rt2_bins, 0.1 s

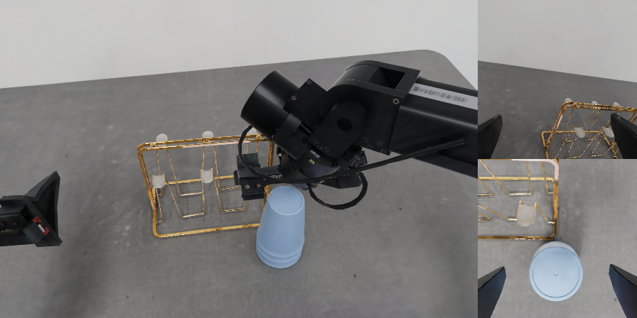R 285 -96 190, 44 -1 -90, -2 -100 0, 86. L 248 234 296, 93 -31 -19, -25 -92 30, 90. Camera -42 35 623, 66 -11 -74, -16 -99 0

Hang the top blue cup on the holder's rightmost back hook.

0 128 128 125 128 135 128 14 128 128 128 128 128 128 0
